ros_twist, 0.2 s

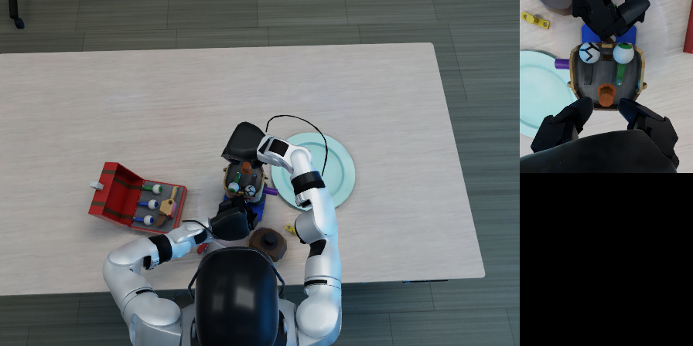R 377 -7 178, -1 -3 -100, 19 98 -3, 28, tips -9 64 130, -10 99 129, -47 40 57. L 292 10 77, 77 -16 -62, -21 -98 0, 23, tips 3 68 122, 2 99 128, 45 46 56. Camera 28 -32 1064, 34 -1 -94, -1 -100 1

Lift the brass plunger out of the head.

right_twist: {linear: {x: 0.002, y: -0.004, z: -0.002}, angular: {x: 0.00, y: 0.01, z: -0.01}}
right_gripper: {position: 0.034}
right_thumb: {thumb_x: 0.000, thumb_y: 0.000, thumb_z: 0.000}
right_index: {index_x: 0.000, index_y: 0.000, index_z: 0.000}
right_middle: {middle_x: 0.000, middle_y: 0.000, middle_z: 0.000}
left_twist: {linear: {x: 0.000, y: 0.000, z: 0.000}, angular: {x: 0.00, y: 0.00, z: 0.00}}
left_gripper: {position: 0.000}
left_thumb: {thumb_x: 0.000, thumb_y: 0.000, thumb_z: 0.000}
left_index: {index_x: 0.000, index_y: 0.000, index_z: 0.000}
left_middle: {middle_x: 0.000, middle_y: 0.000, middle_z: 0.000}
